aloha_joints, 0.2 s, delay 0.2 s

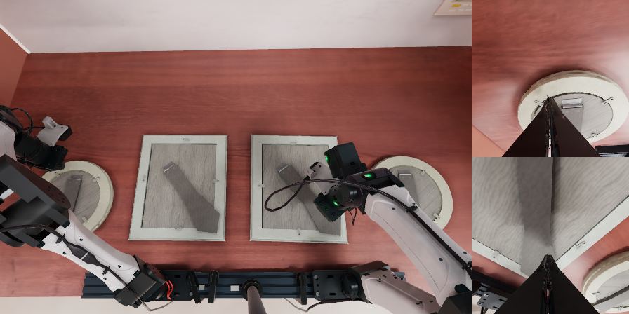R joints 14 75 41 -52 0 -24, 202 -198 56, 6 3 -100, 61 -79 1, 0. L joints 42 128 104 -66 -1 56, 316 546 52, 0 2 -100, -22 -98 -2, 0. Camera 64 34 795, 34 1 -94, 0 -100 -2
[0.741, 2.234, 1.809, -1.151, -0.014, 0.971, 0.00, 0.237, 1.313, 0.720, -0.908, -0.003, -0.415, 0.00]

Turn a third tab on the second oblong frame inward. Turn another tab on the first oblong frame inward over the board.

[0.619, 2.103, 1.649, -1.106, 0.012, 0.640, 0.00, 0.077, 1.430, 0.833, -0.857, 0.013, -0.814, 0.00]
